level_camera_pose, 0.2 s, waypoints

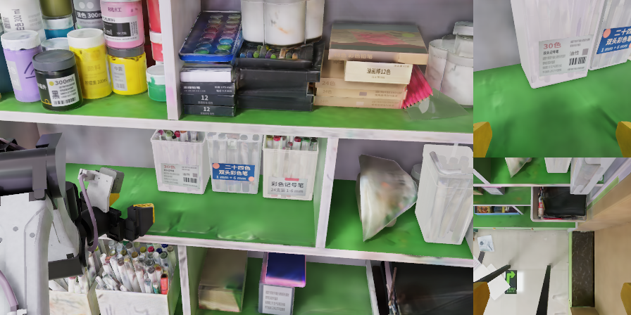R 362 261 451, 6 88 47, 99 -1 -11, 94. L -215 571 789, 52 14 85, 86 -4 -52, 88. Camera 624, 0 51 86, 100 0 0
R590565363506588547599499489094 L446643447552514585586496448088

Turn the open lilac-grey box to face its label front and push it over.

L444638440554512583584499446088
